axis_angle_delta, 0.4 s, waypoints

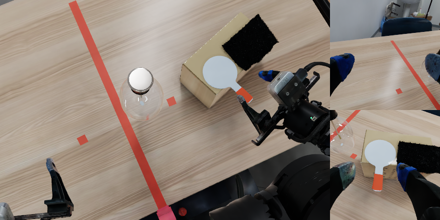R 215 -244 173, 84 31 -45, 38 -92 8, 53. L 235 178 236, 94 -32 -10, -32 -95 4, 92. Camera 56 2 895, 24 -11 -96, -41 -91 0

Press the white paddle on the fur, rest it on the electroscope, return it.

right position: -1.2 -1.7 -1.4; rotation: 0.57 0.72 -0.40 5.7; gripper: 4.5
